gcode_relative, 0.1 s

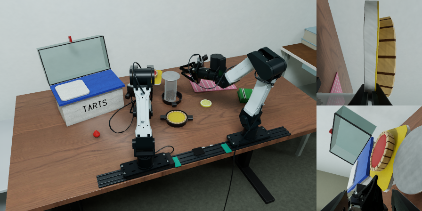R 363 -67 222, 71 69 -11, 20 -35 -91, 42. L 416 106 149, 91 -41 0, 0 0 100, 8. Camera -728 453 922, 75 -27 -61, -33 -94 0

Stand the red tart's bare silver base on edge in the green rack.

T1 G91 G1 X-2.9 Y-2.4 Z-14.8 A5.2 B3.2 C-1.6 S40.4
T2 G91 G1 X0.0 Y0.0 Z0.5 A0.0 B0.0 C0.0 S0.0
